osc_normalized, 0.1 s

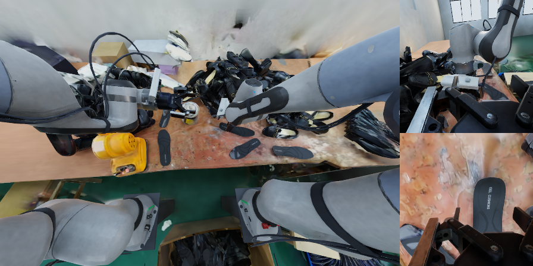R 460 -216 56, 1 7 -100, 95 -32 -1, 88. L 421 -1 318, -4 -99 -10, -100 5 -9, 88. Camera 66 6 701, 47 -4 -88, -5 -100 2

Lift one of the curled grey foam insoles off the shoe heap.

[0.000, 0.000, 0.000, 0.000, 0.000, 0.000, -1.00, 0.002, -0.017, -0.003, -0.015, 0.014, 0.010, -1.00]
